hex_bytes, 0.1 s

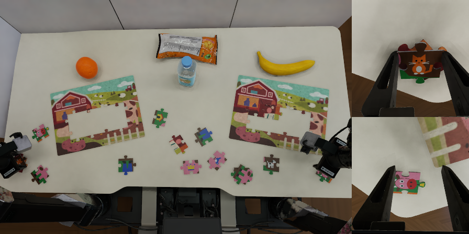R 407 805 20, 0 100 0, 55 1 83, 54. L -579 836 14, 0 100 0, 58 0 -82, 49. Camera 849, -5 98 19, 100 5 0

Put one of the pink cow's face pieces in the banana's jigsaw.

76D7DF80B8008038287518008008008008008008EA
